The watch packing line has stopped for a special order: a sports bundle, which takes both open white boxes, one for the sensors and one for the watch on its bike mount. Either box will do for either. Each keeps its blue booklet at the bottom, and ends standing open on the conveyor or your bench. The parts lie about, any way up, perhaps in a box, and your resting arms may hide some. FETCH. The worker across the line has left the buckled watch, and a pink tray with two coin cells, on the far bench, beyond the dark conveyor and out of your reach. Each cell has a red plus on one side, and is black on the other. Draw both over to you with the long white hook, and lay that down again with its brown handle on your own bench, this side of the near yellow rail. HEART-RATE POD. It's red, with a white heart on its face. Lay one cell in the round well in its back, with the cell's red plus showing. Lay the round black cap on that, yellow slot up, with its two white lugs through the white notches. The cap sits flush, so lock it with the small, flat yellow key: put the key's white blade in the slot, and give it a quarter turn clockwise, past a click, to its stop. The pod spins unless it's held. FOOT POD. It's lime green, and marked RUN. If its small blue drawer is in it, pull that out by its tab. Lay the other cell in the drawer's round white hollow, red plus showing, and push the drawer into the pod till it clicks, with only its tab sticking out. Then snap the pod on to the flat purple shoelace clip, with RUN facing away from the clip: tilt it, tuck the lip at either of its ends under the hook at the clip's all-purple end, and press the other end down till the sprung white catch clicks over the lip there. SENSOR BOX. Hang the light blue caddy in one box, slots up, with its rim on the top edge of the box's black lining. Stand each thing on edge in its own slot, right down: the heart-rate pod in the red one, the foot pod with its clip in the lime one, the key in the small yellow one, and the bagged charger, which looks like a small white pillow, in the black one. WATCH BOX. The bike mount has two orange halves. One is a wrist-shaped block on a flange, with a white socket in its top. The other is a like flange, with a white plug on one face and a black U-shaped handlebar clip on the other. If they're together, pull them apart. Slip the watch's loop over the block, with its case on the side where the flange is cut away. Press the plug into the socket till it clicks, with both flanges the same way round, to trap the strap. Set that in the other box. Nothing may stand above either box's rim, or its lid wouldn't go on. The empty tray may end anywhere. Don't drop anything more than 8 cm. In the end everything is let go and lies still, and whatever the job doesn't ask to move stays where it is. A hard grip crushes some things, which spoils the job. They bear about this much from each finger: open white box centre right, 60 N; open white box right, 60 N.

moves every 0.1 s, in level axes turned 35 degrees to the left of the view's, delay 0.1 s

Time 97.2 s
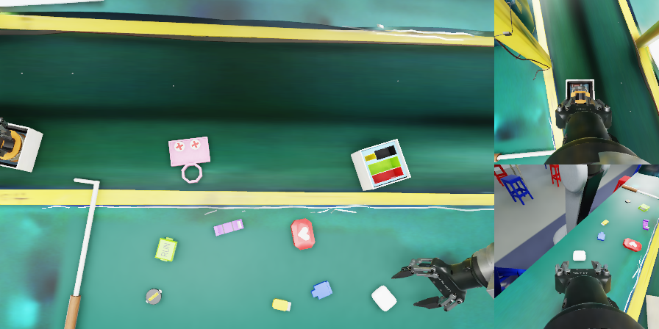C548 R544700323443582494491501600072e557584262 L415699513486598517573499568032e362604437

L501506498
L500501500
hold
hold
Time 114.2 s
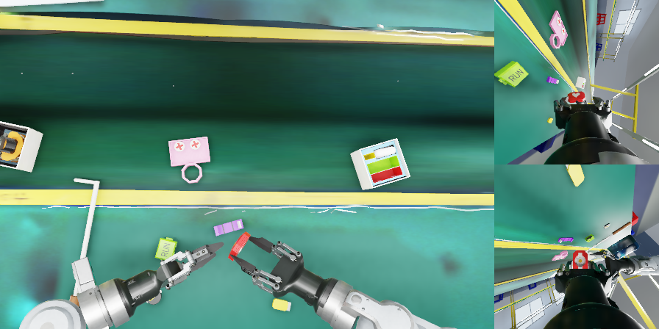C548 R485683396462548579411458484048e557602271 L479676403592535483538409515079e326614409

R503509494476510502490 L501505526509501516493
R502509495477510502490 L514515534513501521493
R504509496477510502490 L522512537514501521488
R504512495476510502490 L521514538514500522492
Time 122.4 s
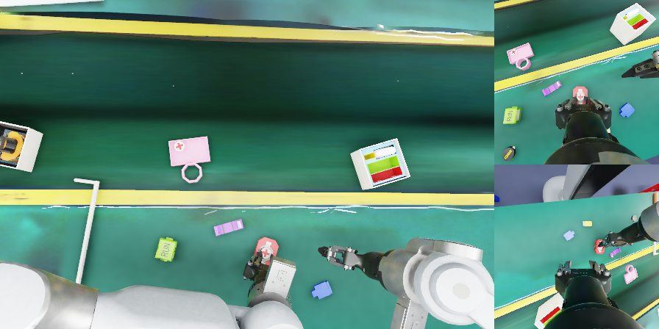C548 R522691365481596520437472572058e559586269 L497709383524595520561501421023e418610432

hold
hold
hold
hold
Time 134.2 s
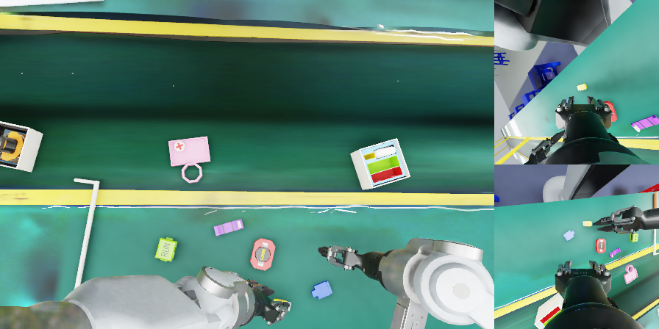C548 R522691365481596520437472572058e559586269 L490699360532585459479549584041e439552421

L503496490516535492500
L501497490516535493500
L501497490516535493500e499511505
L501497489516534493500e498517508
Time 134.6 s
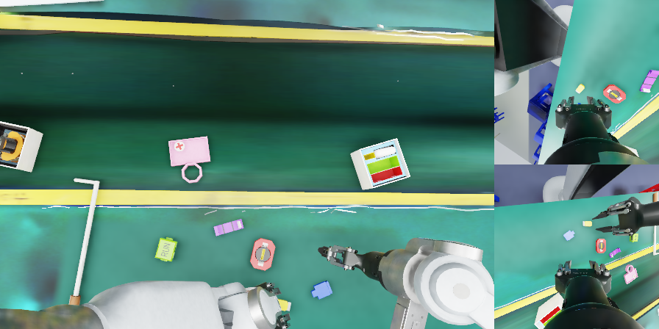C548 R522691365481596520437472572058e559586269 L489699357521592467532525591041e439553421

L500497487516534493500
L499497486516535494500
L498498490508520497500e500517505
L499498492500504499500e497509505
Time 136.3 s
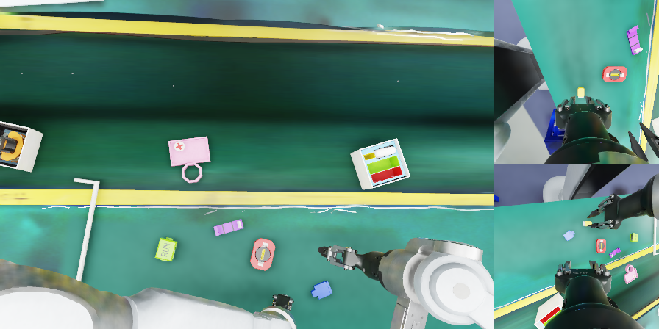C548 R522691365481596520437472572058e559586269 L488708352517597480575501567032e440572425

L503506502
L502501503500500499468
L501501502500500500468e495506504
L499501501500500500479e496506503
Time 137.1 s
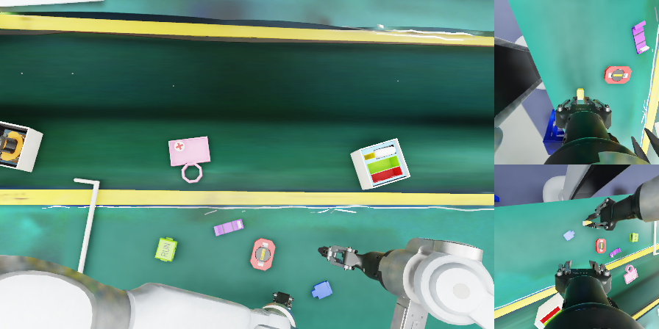C548 R522691365481596520437472572058e559586269 L489711352518596480574500567020e437578428

L498476513493485503490
L502474521488475504490
L501479524484468505490
L501483527483466505490
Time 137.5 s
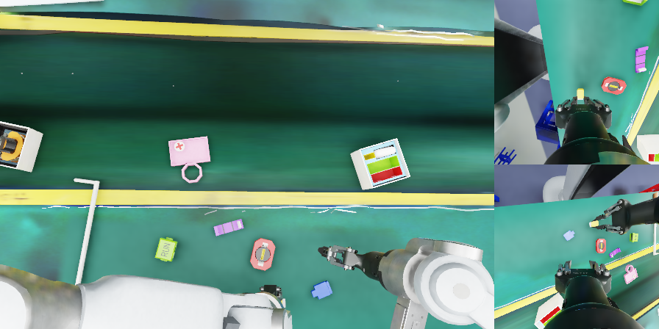C548 R522691365481596520437472572058e559586269 L488703358518594472552515584020e425577434

L501483526483466506490
R481490514508502499492 L500483526483466506490
R462480529516503497492 L502484528483466505490
R447474531518502498486 L500484528483466506490e454501507
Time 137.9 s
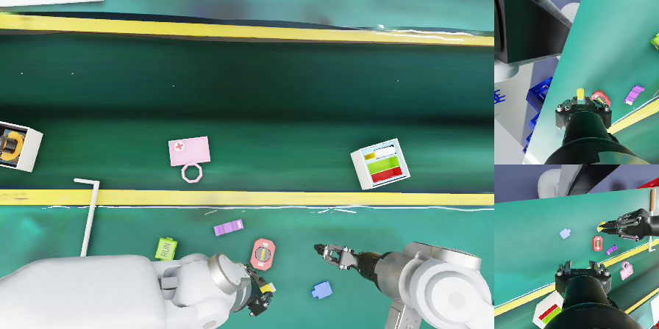C548 R519689370484594529438468572054e559587269 L487696369527587459503542591020e403579442

R447474530518502498490 L500484529484466506490e456501504
R447474531518502498485 L501484531485466506490
R446475530518502499489 L500484528483466506490
R445475530518502499485 L499484527483467506490
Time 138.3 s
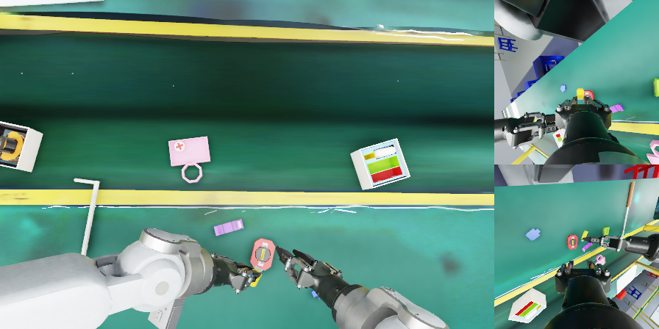C548 R500678385491584554440452564038e560591274 L487690381541580455455560566020e384580444

R445476529517502499489e499536545 L498484528484467506490
R464487515509500500493e497527528 L499483527484467506490e458509493
R484498501 L498484526483467506490e460511491
L498484526483466506490
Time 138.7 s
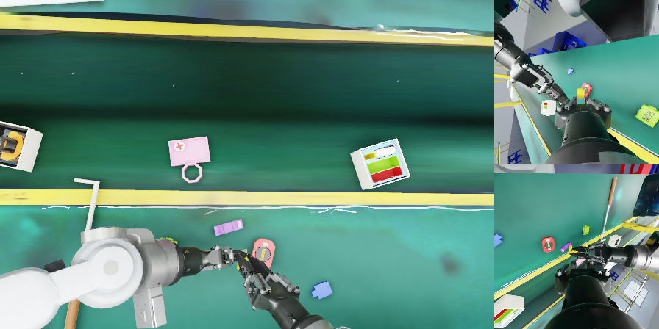C548 R484671394493572569440442555025e560600287 L486684394555573461427565519020e368582442

L498483527483466506490
L499489514491482503490
L499496502498497501490
L500499498
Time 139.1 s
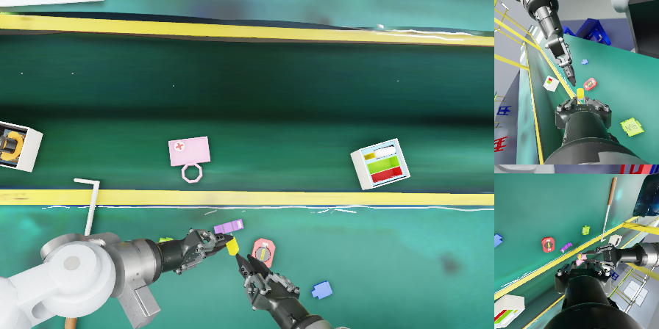C548 R484671394493572569440442555025e560601287 L485679402563571469423560480020e357583439

L501498499
L501498500
L501498500
hold
hold
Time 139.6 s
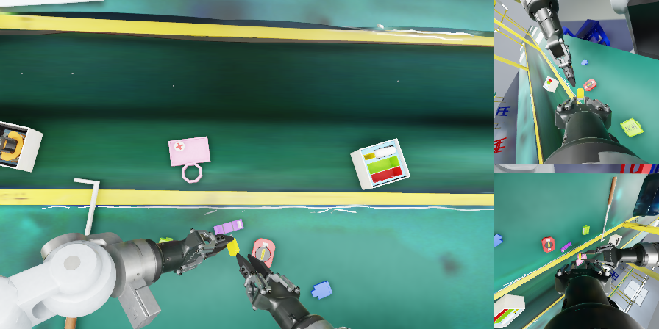C548 R484671394493572569441442555025e560601287 L485679402563571469423560480020e357583439

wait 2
R497505503
R495509505500501500500
R495512505
R495511504499501501500
R497507503e496512501
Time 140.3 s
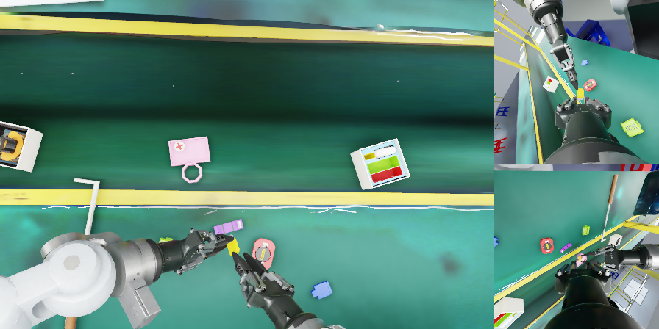C548 R483673396494572569441441556025e560603290 L485679402563571469423560480020e357583439

R498506503e496512498
R499506504
R499504503
R499504504
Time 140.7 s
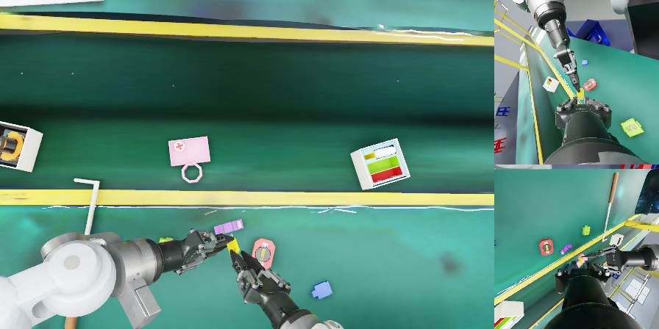C548 R482676397494572569442441557025e559607290 L485679402563571469423560480020e357583439

R499505506
R499504504500499500476e497508500
R498502502500499500476e498507498
R500502500500500500486
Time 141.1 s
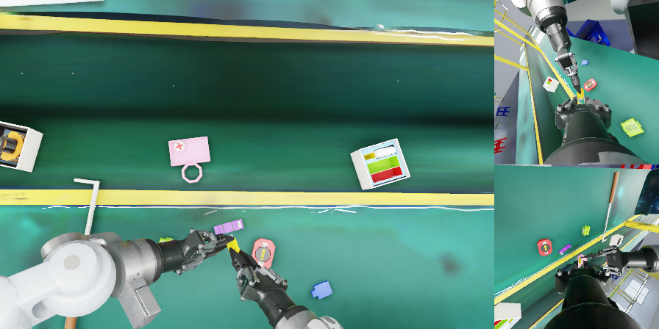C548 R482677398494572569442441556011e558608291 L485679402563571469423560480020e357583439

R500501501500500500494
R500501501500500500494
R500501500500500500494
R500500500
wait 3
L500500500500500500514
L500500500500500500514
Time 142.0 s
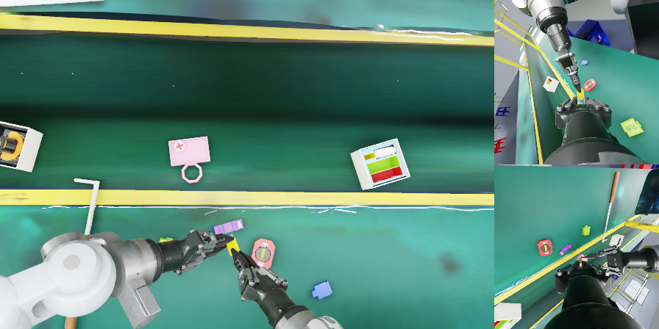C548 R482677398494572569442441556007e558609290 L485679402563571469422560480021e357583439

L500500500500500500512
hold
hold
hold
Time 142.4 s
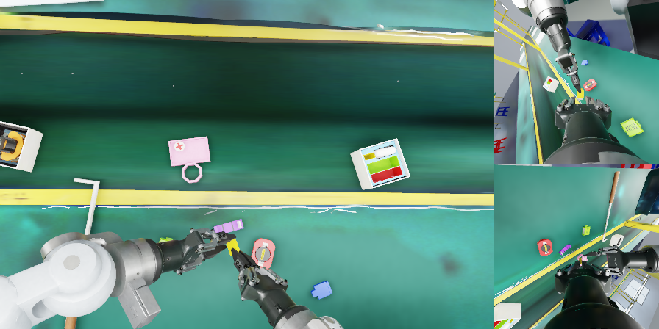C548 R482677398494572569442441556007e558608289 L485679402563571469422560480033e357583439

hold
R513498488497497500494 L492490504
R527495476495494500494 L483481508
R544493471494492498494 L482480509498498501500
R548496468492490498494 L484485505495497503500
R535497483496496499494 L499512493486493508521
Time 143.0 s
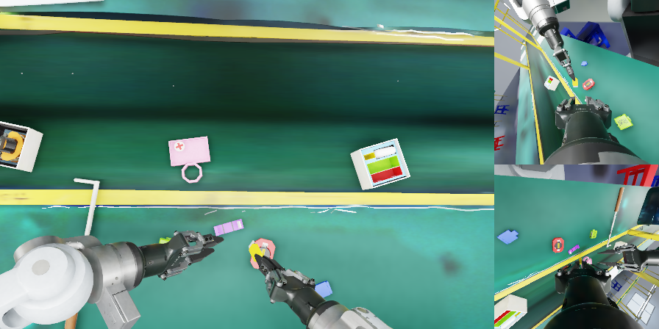C548 R492676387486578561435446554007e559598275 L479673404562571468422558476033e352581437

R518498498 L513537483477488513521
L516552480475487516533
L516554484476487517523e541539508
L516553484475487516533e538545502
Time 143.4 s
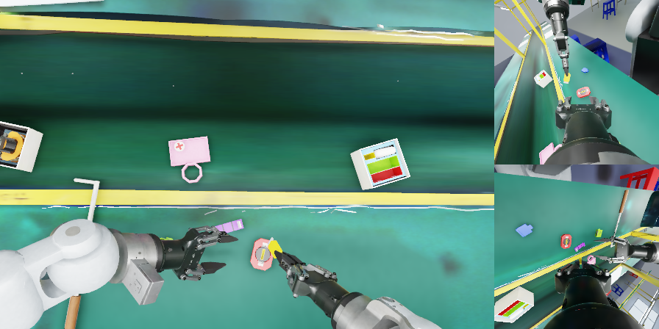C548 R498676385486579559434448554007e558593267 L484687396555569454420530449064e363588440

L518552485475485516523
L510532496487491510514
L502512504498498503500
L501500505
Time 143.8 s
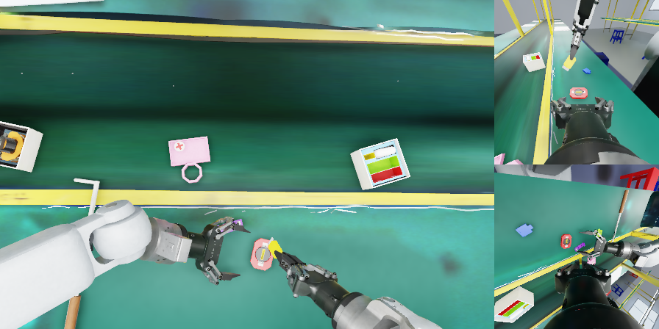C548 R498676385485579559434448554007e558593267 L489702390551564443426501433091e375601440

hold
hold
hold
R497510499490499501494 L508507493500500499488
R495519498480499502494 L515515485500500499488
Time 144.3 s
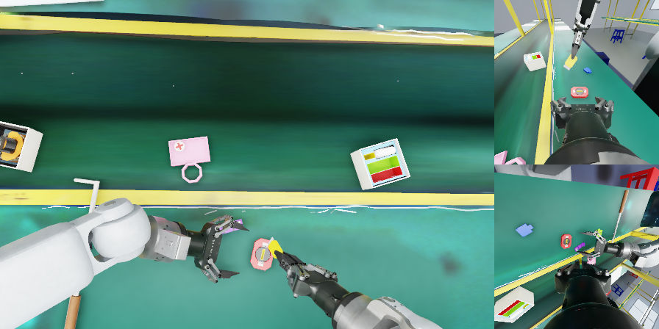C548 R498677384485581556435449556008e558593270 L489703390552564444426501433090e376602440

R495518505478498501494 L512520483500501500491
R496519505478498502494 L508520490
R497519505478498502494 L503514496
R499520504478499501494 L499508498
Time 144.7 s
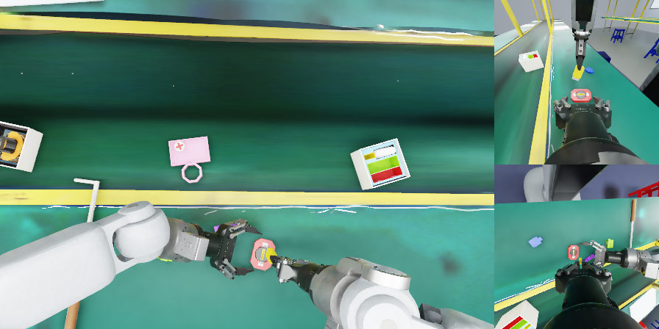C548 R495685382480595525435468569008e561597290 L494709385552564443425502434080e382606439

R497521505478499502493 L499504500500500501460
R497522503477498502494 L499503499500500501460
R498523503477499501493 L498502498500500501460
R497523503477499501494 L497502499500500500460
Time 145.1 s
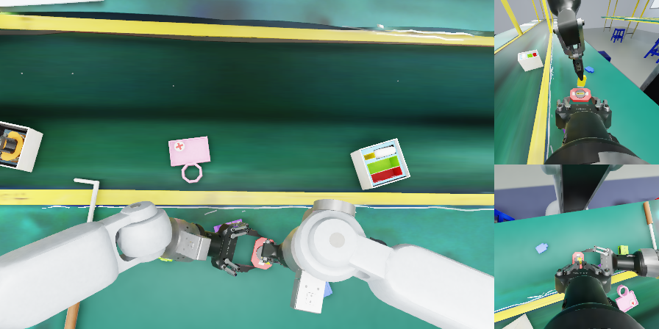C548 R493693382476597492434490574008e558600312 L495710385552564443425502434067e383607439

R499515502487499501493e488496536 L498502499500500500460
R501507503497500500494e497491514 L498502499500500501460
R504501500 L498502499
L498502499
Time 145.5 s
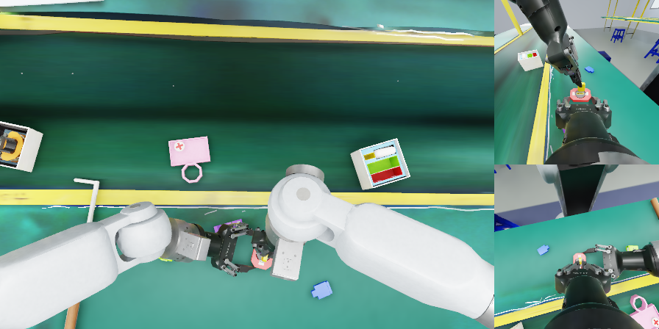C548 R493698382475594477433501574008e554600325 L495710385552564444425502433067e383607439

L498502499
L498502499
L499501499
L499501500
L499501500
L499501500
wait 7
R501502500
R503505500499500500493
R503505500e500487509
R501506499e500483510
R504506500
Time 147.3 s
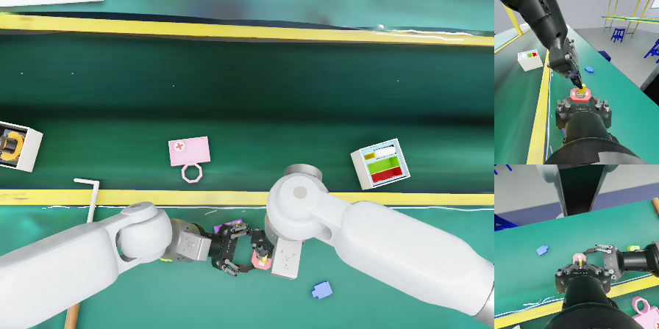C548 R492700382475594476433501574008e554598327 L495710385552564444425502434067e383607439

R503505500
R502503500
R502503500e500495503
R502503500e500495503
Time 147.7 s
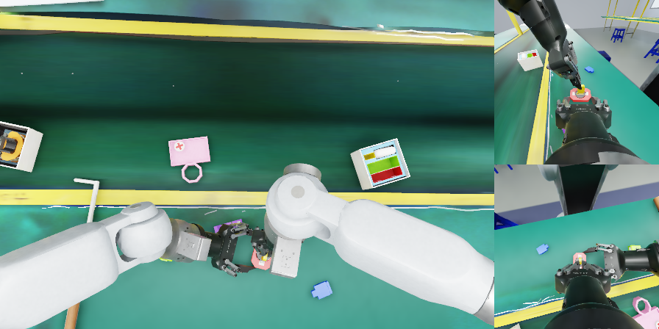C548 R493700382475594476433501574008e554596328 L495710385552564444425502434067e383607439

R502503500
R502503499
R502503499
R501503499
R501503499
R502503499
R502503499
R501503499
R501503499
R502503499
R501500500
R500497500
R501497499500500500494
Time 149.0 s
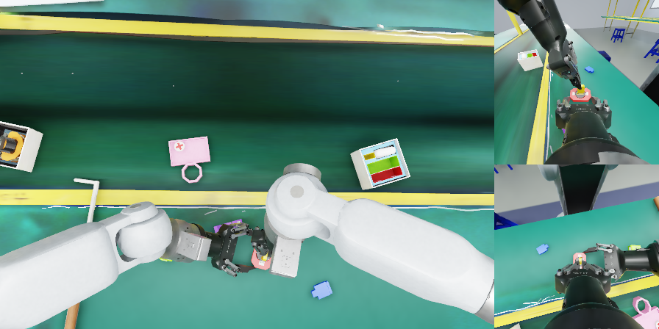C548 R493700382475594476433501574008e554594329 L495710385552565444425502434067e383607439

R502498499501499500494e501487502
R503503499e501488504
R503506498
R501505498
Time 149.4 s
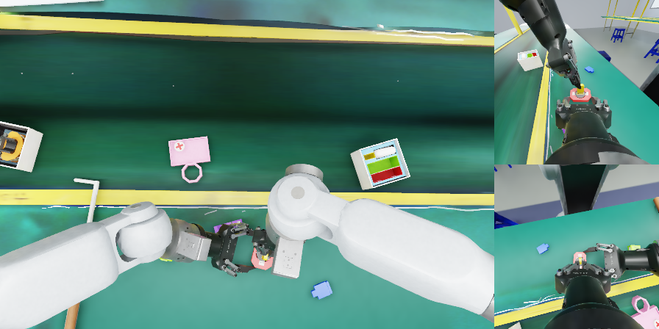C548 R493700382476594477432501574008e554591330 L495710385552565444425502434067e383607439

R501503500
hold
hold
hold
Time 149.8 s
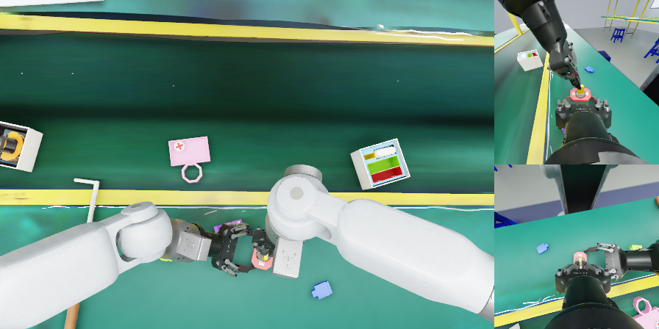C548 R493701382476594477432501573008e554592330 L495710385551565444425502434067e382607439

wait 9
R500500500500507500494 L499501500500494500490
R499501500501513501494 L498501500500488500490
R499501500501516501494 L498501499499486500490
R499501498500517500493 L498501498499487500490
R499501498500517500493 L498501498500487500490
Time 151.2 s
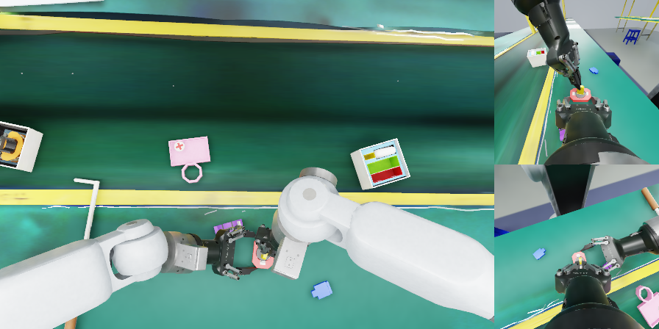C548 R493701383472594482447500585008e556592325 L495710385560564452437502423067e377608438

R498501498500517500493 L497501498500487500490
R499501498500518500494 L497501497499487500490
R499501497500517500494 L498501497499487501490
R499501497500517500494 L499501497500487501490
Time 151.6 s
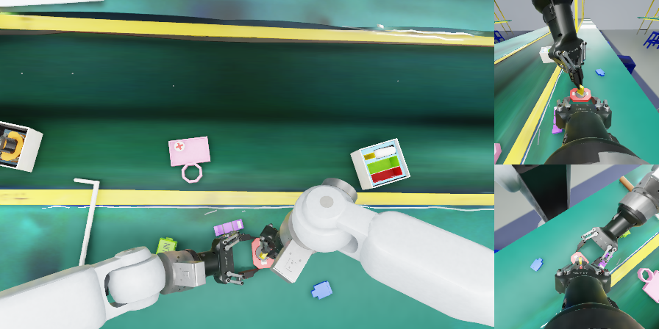C548 R493701384468594490470500595008e558593319 L494710385568564465453502412067e370611436

R499500497500517501494 L498501497500486500490e485515490
R499500498500517501494 L498501497499486500490e485516489
R499501498500517500494 L498501497499487501490
R499501498500517500494 L498501497499487501490
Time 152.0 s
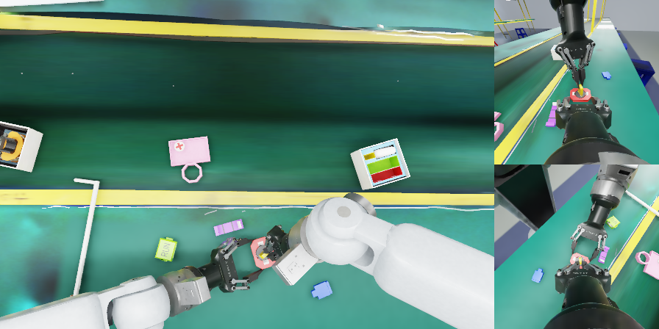C548 R493701384467594499495500600008e560594312 L494710384574564479471502404067e366615433

R499500498500517500494 L498501497499487500490
R499500498500517500494 L499501497499487500490
R499501497500517500494 L499501497499486501490
R499500497500510500494 L499501498499492501490
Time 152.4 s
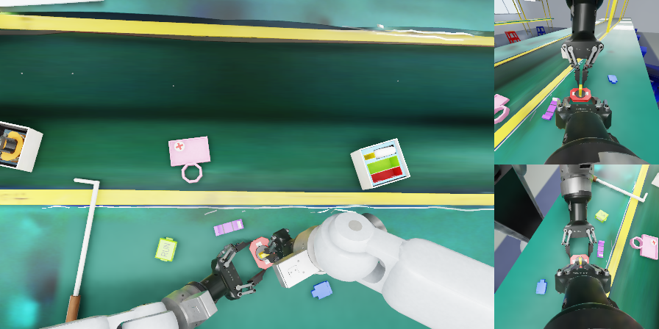C548 R493701384468594507520500598008e560596306 L494710384577564494490502401067e364620430

R499500498 L499501498
R500497498 L499502499
R500494499 L499502499
R500492499
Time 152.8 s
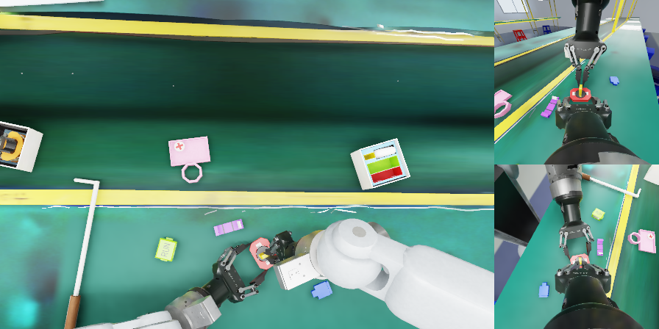C548 R493701384468594508526500597008e561597303 L494710383577564496494502400067e364622429

R499489501 L499502502
R499487503 L499502504
R499489504 L498503505
R498491505 L497504505
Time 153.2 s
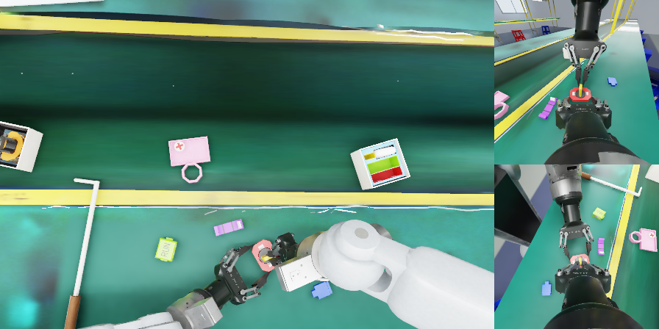C548 R494700382469595507526501597008e561596303 L495709382577564495493501400067e364622429

R498492505e501492502 L497504506
R498492505e501493502 L497504505
R499497501 L499502505
R498498500 L499502505
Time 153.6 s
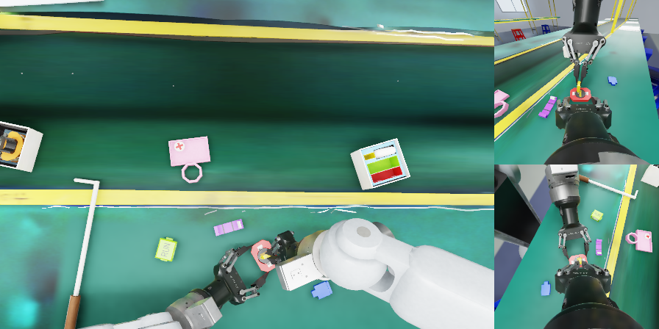C548 R494698384468594509526500596008e561595303 L494710382577564495493501400067e364622429

R499498500 L499501505
L499501505
L499502505
L499502505
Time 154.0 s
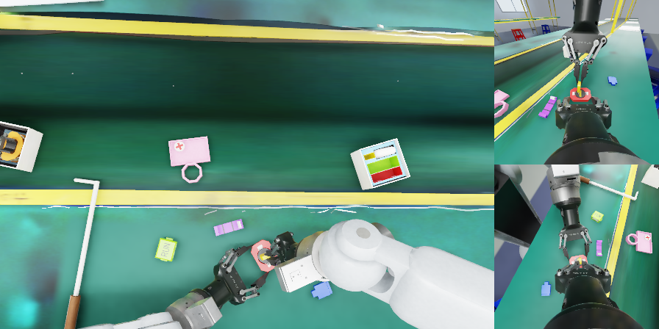C548 R493698384468594509526500597008e561595303 L494710382577564495493501400067e364622429

L499501505
L499501505
L499502505
L499502505
R514485502 L499501505501499500514
R527470503 L499501505501499500511
R547467509501502499494 L500501504500499500509
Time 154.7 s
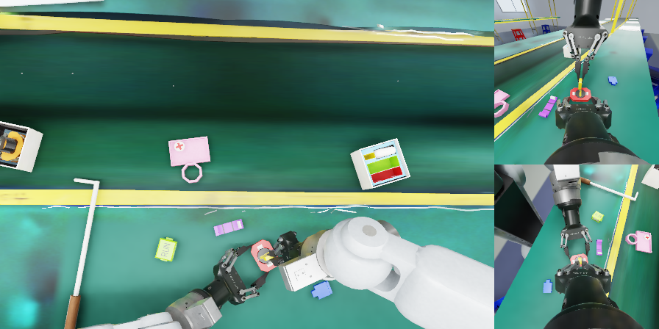C548 R496694383467594508525501597007e562592302 L493711383576565496494501400072e364622429

R558471510 L505495499
R566483511501504499494 L505494499
R568492511501504499494 L504495499
R570499509500504499494 L494479502500499501500
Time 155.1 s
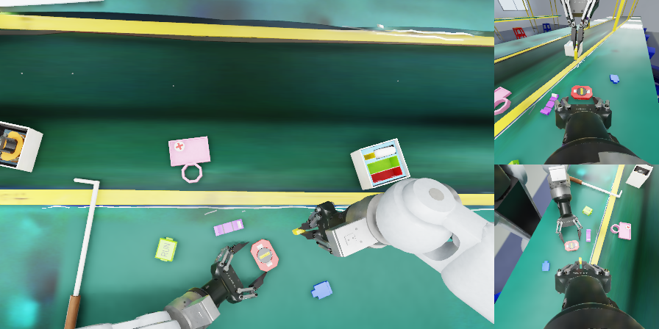C548 R518684386468594509527500596007e563585295 L493711384576565496494501400077e363622429

R571500509500504499494 L484464505500497504500
R570501509500504499494 L477450513500491512500
R570500509500503499494 L472444516500487519500
R568502510500503499494 L489458507501493509500
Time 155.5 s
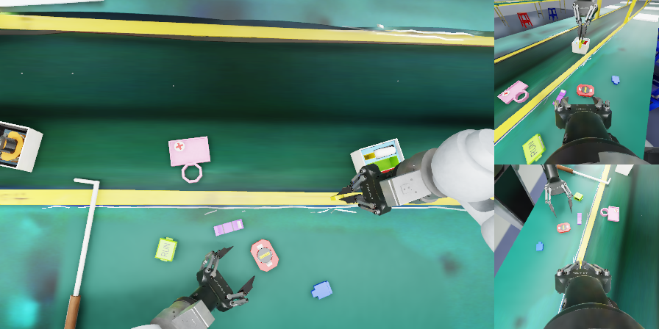C548 R545684389468594510529500596007e563585296 L484699389564576504506500400077e359616431

R569504510500504499494 L501482499
R568509509500504500494 L498500498e506488507
R567513509500504500494 Le508485509
R541509505499503499494
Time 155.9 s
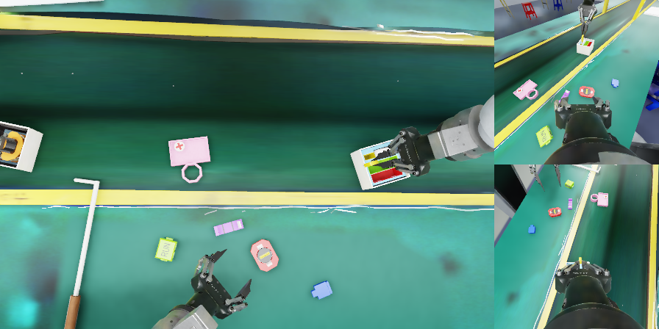C548 R571686393468594511532499595007e562587304 L482691390561579507509501400077e360613433

R515504502
hold
hold
hold
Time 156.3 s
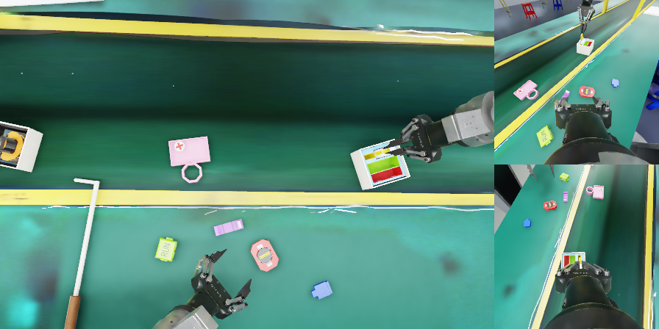C548 R578688393469594512534500594007e561588309 L482691390561579507509502400077e361612433

hold
hold
hold
hold
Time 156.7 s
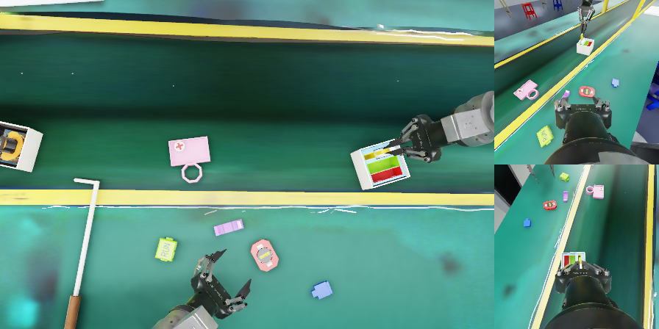C548 R578688393469594511534500594007e561589309 L482691390561579507509502400077e361611434

R494501502
R488503504
R490504503
R497505499
R500507498
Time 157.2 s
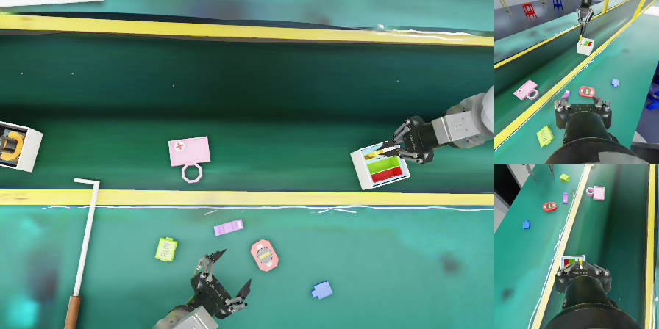C548 R575689395469594511534500594007e561589309 L482691390561579507509502400077e361611434

R500510499
R500507499e500496504
R500506499e500495505
R503505499
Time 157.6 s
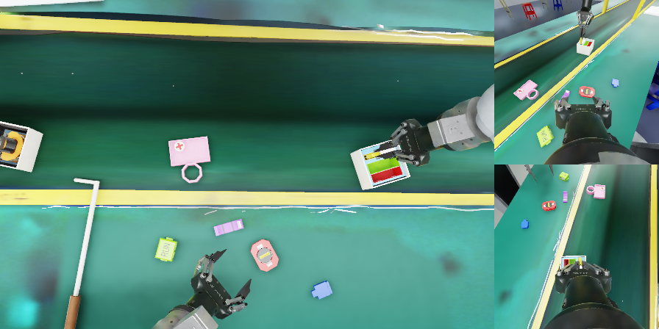C548 R575692394469594511534500594007e561589310 L482691390561579507509502400077e361611434

R501506500
R500507500
R500508500
R500507499
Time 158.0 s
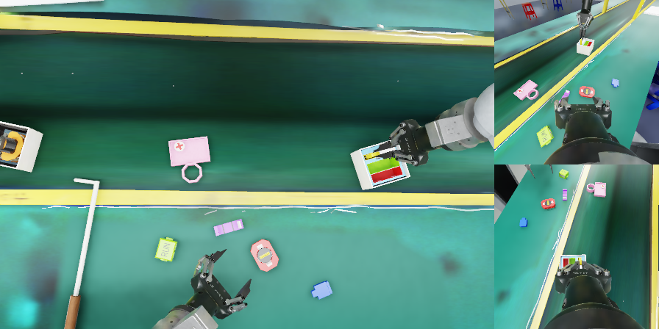C548 R575694395469594511534500594007e561589311 L482691390561579507509502400077e361611434

R500504499
hold
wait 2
R500504500
R500507500
